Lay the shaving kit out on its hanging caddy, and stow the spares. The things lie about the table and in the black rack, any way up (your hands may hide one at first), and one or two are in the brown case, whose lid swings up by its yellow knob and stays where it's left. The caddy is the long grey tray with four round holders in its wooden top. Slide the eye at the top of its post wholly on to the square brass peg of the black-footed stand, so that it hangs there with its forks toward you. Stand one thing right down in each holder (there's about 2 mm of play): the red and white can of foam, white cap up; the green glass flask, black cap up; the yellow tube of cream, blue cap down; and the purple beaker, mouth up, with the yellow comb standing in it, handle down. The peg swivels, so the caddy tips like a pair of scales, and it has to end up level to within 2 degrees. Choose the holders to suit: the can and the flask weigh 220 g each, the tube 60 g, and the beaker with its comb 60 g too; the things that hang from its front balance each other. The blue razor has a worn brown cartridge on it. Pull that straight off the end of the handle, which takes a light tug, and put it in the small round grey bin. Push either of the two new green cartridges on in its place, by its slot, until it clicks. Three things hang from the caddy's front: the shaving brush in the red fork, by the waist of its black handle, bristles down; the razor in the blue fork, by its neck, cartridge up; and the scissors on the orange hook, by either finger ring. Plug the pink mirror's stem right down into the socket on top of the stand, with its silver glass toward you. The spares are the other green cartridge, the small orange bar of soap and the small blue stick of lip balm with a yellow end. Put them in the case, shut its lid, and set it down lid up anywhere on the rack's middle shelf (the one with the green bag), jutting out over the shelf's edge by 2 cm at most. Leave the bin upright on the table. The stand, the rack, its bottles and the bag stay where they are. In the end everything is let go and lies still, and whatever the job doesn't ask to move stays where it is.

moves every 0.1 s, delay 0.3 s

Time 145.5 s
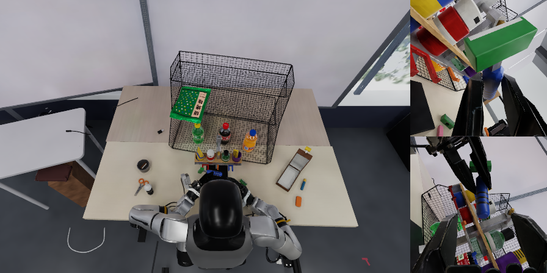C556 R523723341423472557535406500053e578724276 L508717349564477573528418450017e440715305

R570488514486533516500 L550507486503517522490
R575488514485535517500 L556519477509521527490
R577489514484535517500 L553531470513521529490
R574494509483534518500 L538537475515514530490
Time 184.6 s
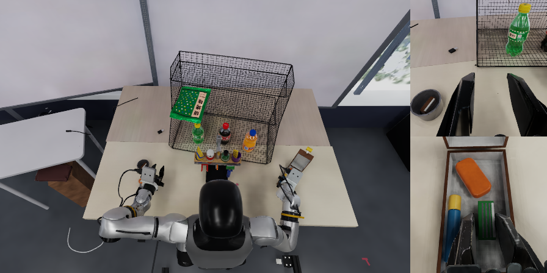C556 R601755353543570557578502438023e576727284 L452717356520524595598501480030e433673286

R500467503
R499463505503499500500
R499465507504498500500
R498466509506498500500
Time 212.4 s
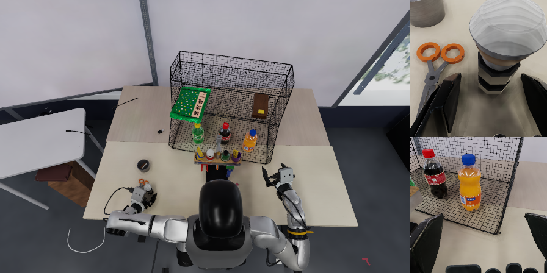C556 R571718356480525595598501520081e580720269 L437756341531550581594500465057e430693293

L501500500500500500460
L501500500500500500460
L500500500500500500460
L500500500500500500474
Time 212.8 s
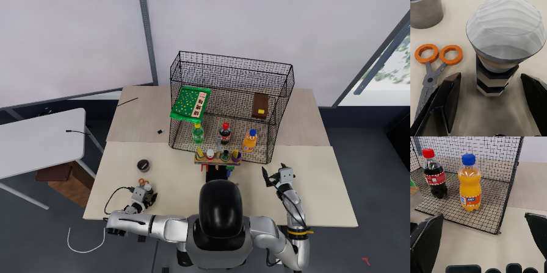C556 R571718356480525595598501520081e580720269 L437756341531550581593500464051e430694293

L500500500500500500474
L499500500500500500474
hold
hold
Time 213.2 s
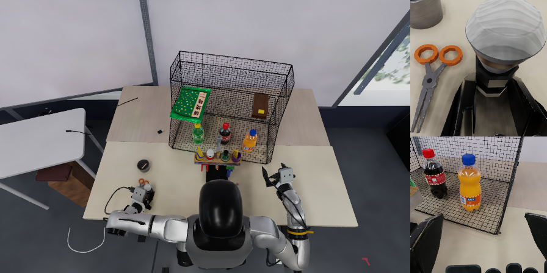C556 R571718356480525595598501520081e580720269 L438756342531550581593500464026e430694293

hold
hold
R498496500502499498479 L500497500
R497492501505499496479 L500494500
R492479503512497488487 L500484500
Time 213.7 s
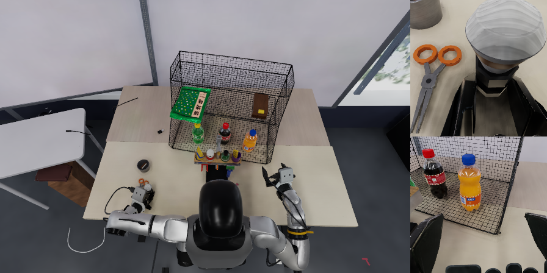C556 R571718356480525595598501520081e580720269 L438756341531550581593500464026e430693293

R487469504519496481500 L499475501
R483460505525495475500 L501470500
R480454505528494472500 L505471500
R479452505529494470500 L513476501499504497490
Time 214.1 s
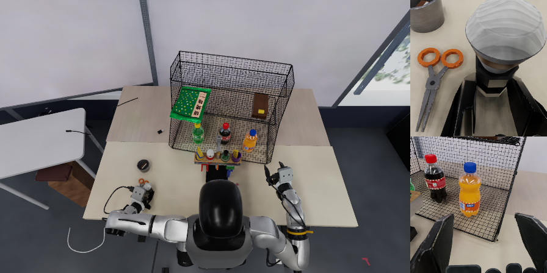C556 R570713356480519596597492522060e580720269 L437753342530551581594500465026e430690292

R479453504530494469500 L520481502499507496490
R479454504530494469500 L537485504497513492490
R481456505529494469500e512492522 L550486504495518490490
R480456505528494469500 L566485505494523487490
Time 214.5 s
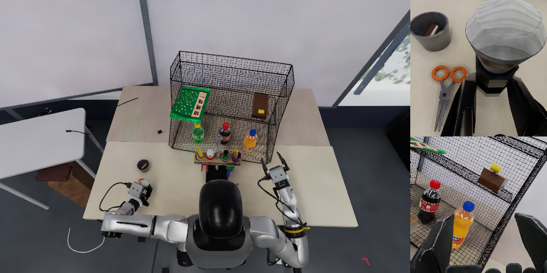C556 R563695359474491596584449518060e581719273 L439743342533551580593498462026e431681289

R480456504528494470500 L574484504494526485490
R476461499530495472500 L578480501498528480490
R473468494530496473500 L580477497502528476490
R465479485531496474500 L578472493508525472490
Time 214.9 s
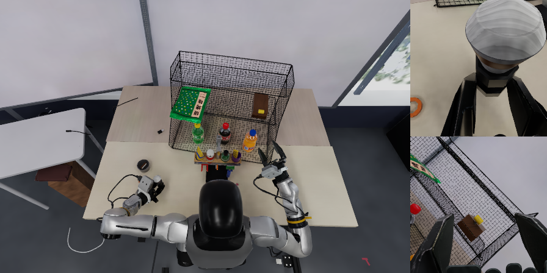C556 R557681360461472588562422502060e585717280 L456739344554549568583485446026e431679290

R459486479533496475500 L576468491511523469490
R454492474534496476500 L573465487516520467490
R452494472534496477500 L571464482518517467490
R451495470534496477500 L561467481520511470490e514555514
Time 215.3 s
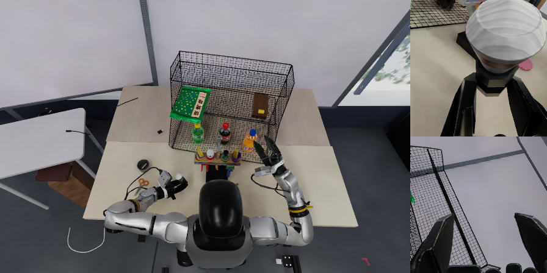C556 R547669357445456571536411472060e586715289 L483733343584527547554466423026e431687296

R451496470534495476500 L552468481520506473490e519554508
R457506474531495474500 L533474489516502482490
R462515478528494471500 L519479494513502489490
R470529485523495467500 L507488497507501496490
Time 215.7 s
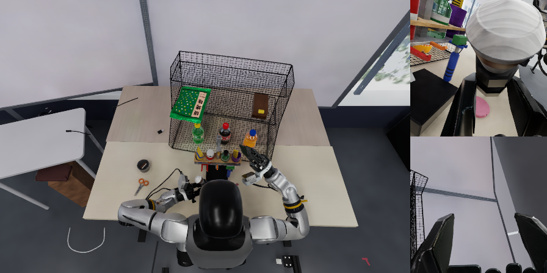C556 R529665346426448543512426433060e585715295 L510724336593482531524464410027e435705304

R477538491520495465500 L504491498504501497490
R483544495517496464500 L501492499503500498490
R484544495517496463500 L501491499503501498490
R485544496517496463500 L501491498503501497490
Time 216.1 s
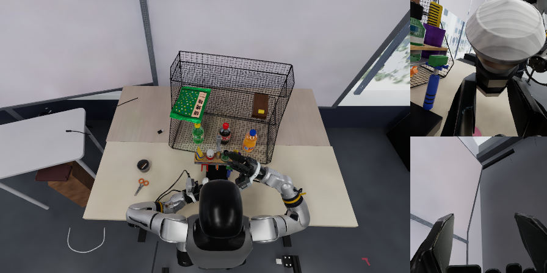C556 R517672338408470523495451413060e586710301 L514721335592473529521471406027e438712304

R485545496517496463500 L501492498503501498490
R486546495517496463500 L502492498502501498490
R486547495516496462500 L502495499
R488545497515497465500 L501497500
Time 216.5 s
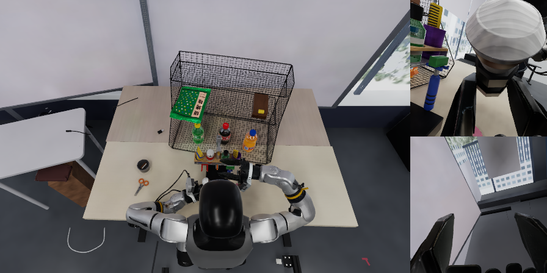C556 R512685336401503516484473405060e588703304 L514720335592473528521472406027e438712304

R489543498513498467500
R493533499508499477500
R496523499504500485500
R499513501501501493500
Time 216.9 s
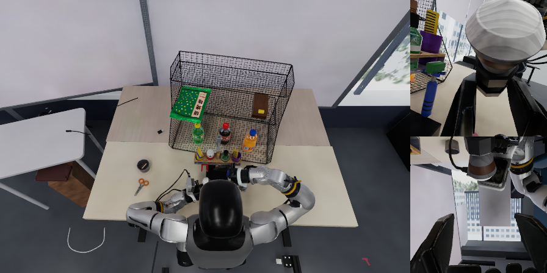C556 R506700333412545515486506401060e585694313 L514719334592471527519473406027e438712305

R499504501
R499500502
R498498502
R498498502
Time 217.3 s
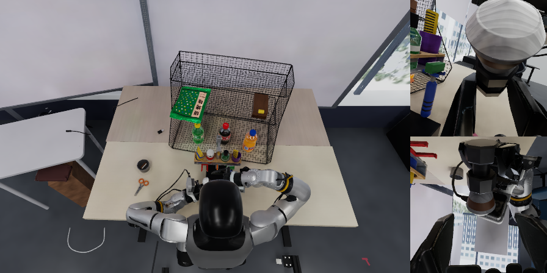C556 R506707333419556517487511402060e582691317 L514719334592471527519473406026e438712305

R498497502
R499498502
R500498502
hold
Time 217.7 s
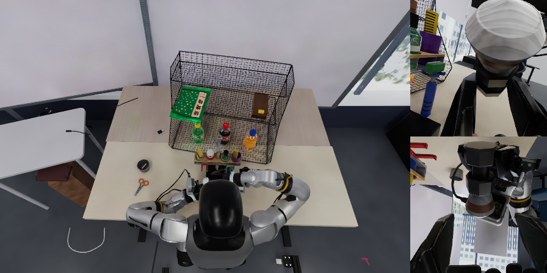C556 R505707332419556517487512402060e582691317 L514719334592471527519473406026e438712305

hold
hold
hold
R496502501
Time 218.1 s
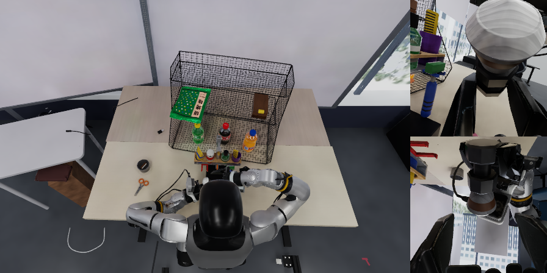C556 R505706333419556517487512401060e582691318 L514719334592471527519473406026e438712305

R493505503
R485511505499500500500
R481516507
R483514506
R489511506500502500500
